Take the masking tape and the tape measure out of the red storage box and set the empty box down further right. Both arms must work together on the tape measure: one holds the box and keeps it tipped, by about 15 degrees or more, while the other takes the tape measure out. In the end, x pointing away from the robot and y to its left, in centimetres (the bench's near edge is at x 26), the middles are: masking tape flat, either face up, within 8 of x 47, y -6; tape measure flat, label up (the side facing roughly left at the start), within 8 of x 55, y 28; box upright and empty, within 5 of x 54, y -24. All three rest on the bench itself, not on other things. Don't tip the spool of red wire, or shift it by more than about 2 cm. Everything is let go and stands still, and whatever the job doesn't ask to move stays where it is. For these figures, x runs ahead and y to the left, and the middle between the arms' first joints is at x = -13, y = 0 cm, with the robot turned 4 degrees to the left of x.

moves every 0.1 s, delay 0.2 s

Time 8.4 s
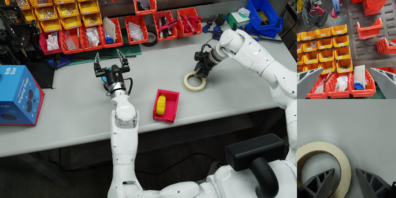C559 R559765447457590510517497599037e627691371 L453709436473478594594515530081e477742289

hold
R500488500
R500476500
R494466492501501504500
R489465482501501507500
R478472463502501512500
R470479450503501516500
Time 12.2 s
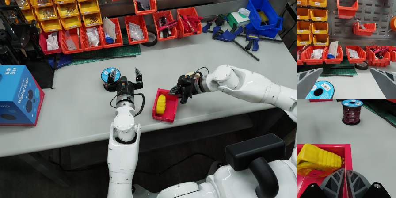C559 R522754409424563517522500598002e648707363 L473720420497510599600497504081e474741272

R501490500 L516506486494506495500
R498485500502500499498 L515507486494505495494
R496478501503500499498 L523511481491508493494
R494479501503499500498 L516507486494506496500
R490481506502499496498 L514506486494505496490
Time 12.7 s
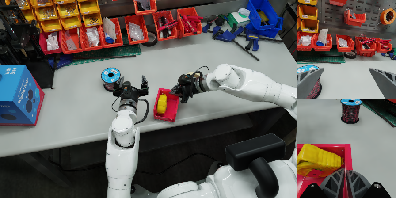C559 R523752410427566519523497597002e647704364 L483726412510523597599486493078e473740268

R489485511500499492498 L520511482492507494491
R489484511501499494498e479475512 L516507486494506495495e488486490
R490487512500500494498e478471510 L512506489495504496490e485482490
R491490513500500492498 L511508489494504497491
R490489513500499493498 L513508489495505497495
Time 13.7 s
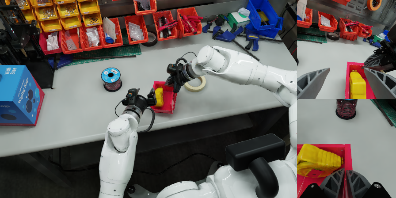C559 R518747418445582517520493598002e628686371 L497733401530537588593469481059e466730261

R494492506501500497498 L505502496498502499500e490484496
R494492505500499497498e484479498 L505504496498502500500
R495493506500500497498e482476497 L505504496498502499500
R497492507 L504502497
R498493504 Le496493499
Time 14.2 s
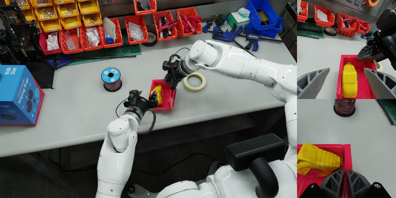C559 R516746420451585516519493598002e621679371 L499734399533539586592467480059e463726260

R497494500 Le496493499
R496494500 L500502500
R497494500
R497494500
R498496500
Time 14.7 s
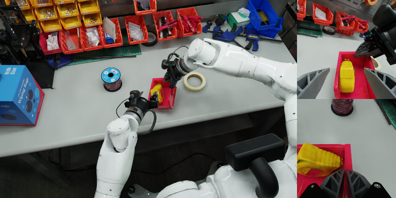C559 R516745421452586517520491598002e618676371 L500734398534540585592466479059e462725260

R499498500
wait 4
L502508503
L506515506500501500500
L509519510
L509517511
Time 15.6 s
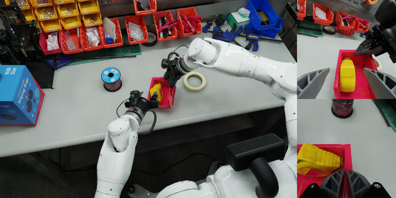C559 R515744422451586517519491598002e618676371 L500736399534540585592466479059e462725260

L507511508
L506507508
L505504510
L505504510
L504503508
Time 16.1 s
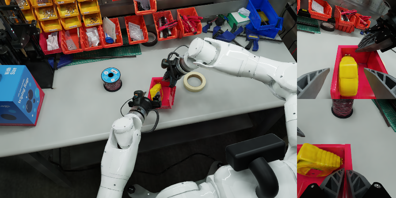C559 R515744422451586517519491598002e619676371 L503742404535540585591466478059e464728264

L503502505
L503502505
L503503506e499500505
L503503506e499500506
L502503505
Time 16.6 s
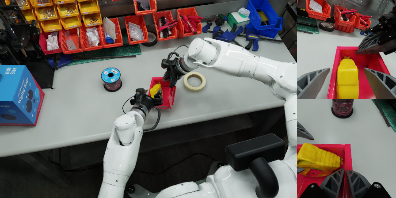C559 R515744422451586517519491598002e619676371 L505744407535540585591466478059e464730268

L501501503500501500460
L501500501501501500460
L500500500501500500460
L500501500500500500463
L500501500499500500463
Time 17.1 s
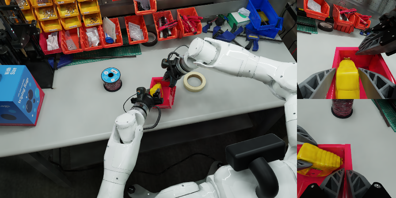C559 R516744422451586517520491598002e619676371 L505744409536539585591466477038e464730270

L500501500500500500463
hold
hold
hold
hold
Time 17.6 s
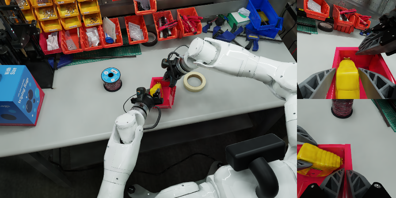C559 R516744422451586517520491598002e619675371 L505744409536539585591466477038e464730270

L496491499
L493481498
L488465498
R502501501e498489498 L484452499
R502501501e497486497 L483446499e484474503
R503501503 L484448499e483469502
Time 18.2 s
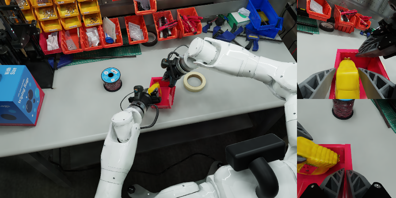C559 R515743421450585516519493598002e618675370 L501736407536541584591465478038e462726270

L486463504503501508490
L489478509504503514490
R514499507500503505498e518492498 L494496514504505519490
R528496515500506509498e538495496 L496507517505505524490e493483514
R551495527501509512498 L498512518505505525490e494484514
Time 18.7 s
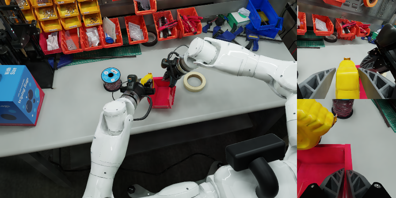C559 R515743421450585517520492598002e621673370 L495724409532543584595479475038e457717273

R557492529501511517498 L499513518505506525490
R562495530501512517498 L500512519505506525490
R560496529501512515498 L501512519505507525490
R560498530500512511498 L502512519504507525490
R561500530500513507498 L500513519504506525490
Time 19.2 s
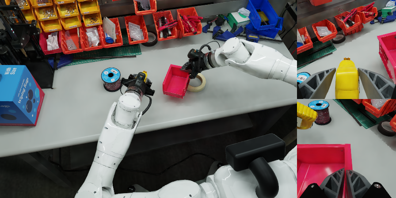C559 R540740435434569529537496593002e646676365 L491732418517549585591526467038e456713281

R560502531500513504498e528514484 L501513520505506525490
R560505531500513502498e522514486 L500513519505506525490
R559504532499514502498 L500514519504506525490
R560503532499513501498 L500514519504507525490
R560503532499513500498 L500514519504507525490
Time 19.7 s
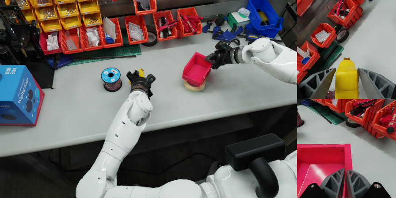C559 R570740451437563545557499582002e662683357 L489741427502548588565566462038e457713290

R561504533500514500498 L499515519504506525490
R558505531500513501498 L500515519504505524490
R556507529500512501498 L500515518504505522490
R538514518500508500498e501510500 L501515513503504513490
R520521508499504500498e500512501 L500516509502502506490
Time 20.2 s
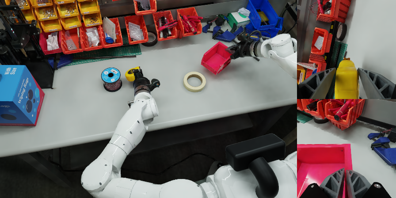C559 R602742469449563559575499566002e666685353 L487750437490539591521591463038e460713298

R507524502 L500515507
R505524502 L501516506
R503519501 L501511505
R502515500 L501506504
R501507500500499500538 L502500503501501500531
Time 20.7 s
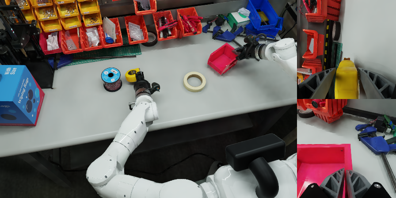C559 R608751471451563560577499563002e666689354 L486759440489538592516592464038e462716301

R499503499500499500538 L502499502500501499531
R499501500500500501528 L502499501500500499527
R499501500500500501508 L502498501500500500507
L502497501
L502497501
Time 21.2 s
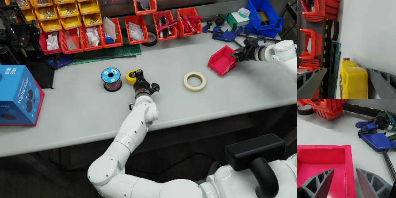C559 R609753472451563560577499564039e666690354 L486760441489538592516592464068e463717302

L502498500
hold
hold
hold
hold
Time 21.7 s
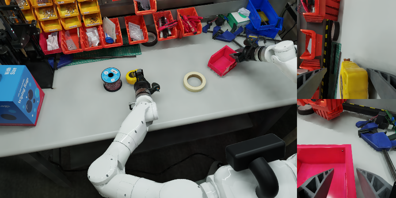C559 R609754471451563560577500564039e666689354 L486760441489538592516592464068e463716302

hold
R502494496 L500500493
R505488493 L501499487
R510479489 L501499479
R513474486 L503498474
R513471486 L503487471
R512471486 L504474470
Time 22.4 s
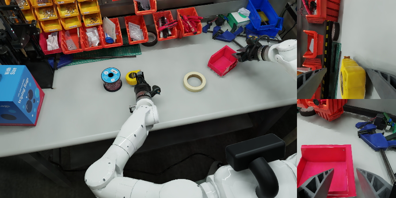C559 R611749468451564559577500564039e669688351 L487758435489537592516592464068e460715298

R509477489 L503473477
R506483493 L503479484
R502492496 L501491491
R501496499 L500498497
L499502499
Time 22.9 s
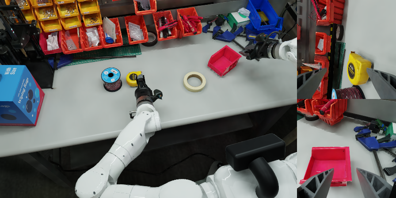C559 R616739463450563560577500564039e675686345 L488748424490537592516592465068e456710289

L499502499
L499503499
L499503499
L499502499
hold
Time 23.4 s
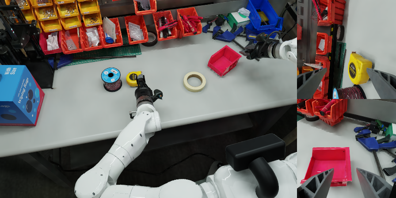C559 R616738463450563560577500564039e675685344 L489748424490537592516592465068e456710289

hold
hold
hold
hold
hold
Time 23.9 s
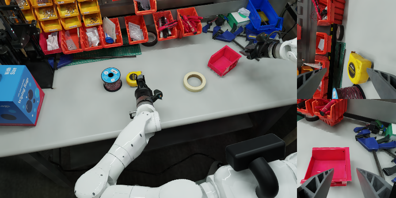C559 R616738463450563560577500564039e675685344 L488748424490537592516592464068e456710289

hold
hold
hold
hold
hold
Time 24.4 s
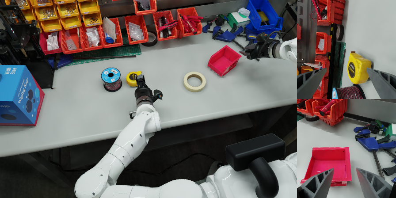C559 R616738463450563560577500564039e675685344 L488748424490538592516592464068e456710289

done
